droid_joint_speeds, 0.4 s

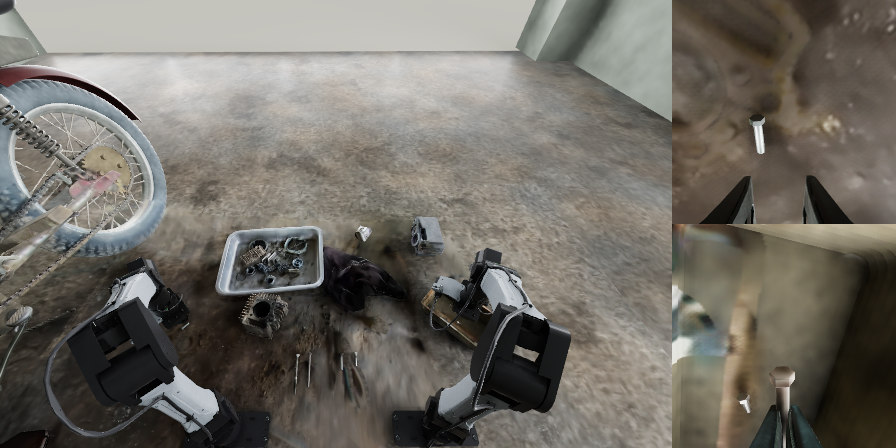R joints -26 96 63 -50 0 -84, 282 -388 53, 10 -5 -99, 84 -53 11, 6. L joints 37 101 67 -50 0 -103, 265 453 47, 8 7 -99, 64 76 10, 25. Camera -46 -13 825, 66 0 -75, 0 -100 0

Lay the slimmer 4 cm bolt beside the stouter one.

[0.00, 0.00, 0.00, 0.00, 0.00, 0.00, 1.00, 0.00, -0.01, -0.01, 0.01, 0.00, 0.00, 0.75]
